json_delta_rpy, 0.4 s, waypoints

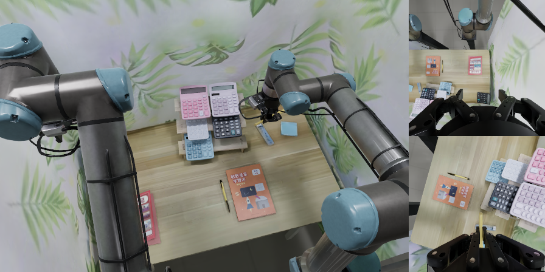R 552 -195 236, 0 0 -100, 97 25 0, 10. L 445 399 537, 0 0 -100, 2 100 0, 87. Camera -23 191 1201, 50 -13 -86, -25 -97 0

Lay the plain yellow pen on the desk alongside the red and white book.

{"right": {"position": {"x": -38.9, "y": 23.7, "z": 55.3}, "rotation": {"roll": 0.0, "pitch": -0.1, "yaw": 0.0}, "grip": 0.00}, "left": {"position": {"x": -0.1, "y": 0.0, "z": 0.1}}}
